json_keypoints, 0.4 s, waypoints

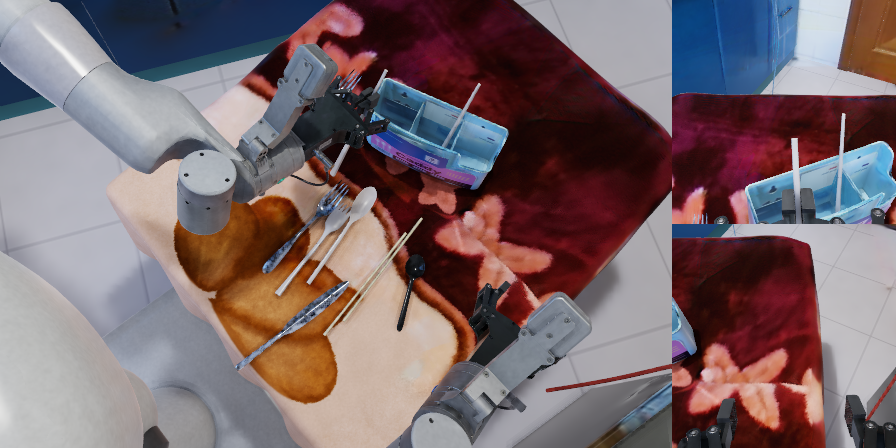R 467 -213 237, 81 13 -58, 15 -99 -3, 70. L 499 111 226, 94 7 -34, 10 -99 8, 3. Camera 218 -186 1020, 18 23 -96, 79 -61 0
{"right": {"points": [370.5, -229.0, 306.3, 460.7, -168.2, 238.4, 473.9, -257.7, 236.1]}, "left": {"points": [386.0, 103.1, 266.8, 499.7, 99.7, 226.9, 497.3, 123.0, 225.0]}}

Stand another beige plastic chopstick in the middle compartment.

{"left": {"points": [428.0, 84.6, 274.4, 547.9, 73.3, 273.8, 548.1, 93.3, 273.4]}}
